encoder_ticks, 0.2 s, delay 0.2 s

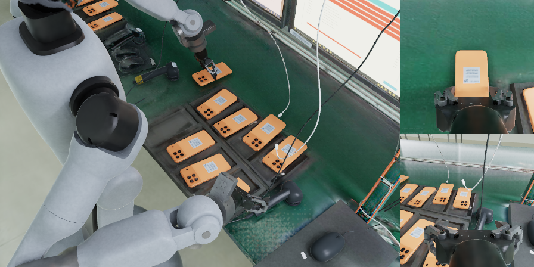R joints -120 72 71 136 20 -33 -37, 302 -337 177, 79 21 -58, 27 -96 1, 102. L joints -13 -44 84 -79 -128 30 -34, 591 258 18, 34 -2 -94, -4 -100 1, 77. Camera -135 -705 1063, 37 53 -77, 82 -57 0
678,2873,2855,3595,2276,1673,1630,102,1900,1552,3002,1144,595,2386,1658,77

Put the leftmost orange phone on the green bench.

678,2873,2855,3595,2276,1673,1630,102,1897,1541,3025,1165,593,2376,1678,36
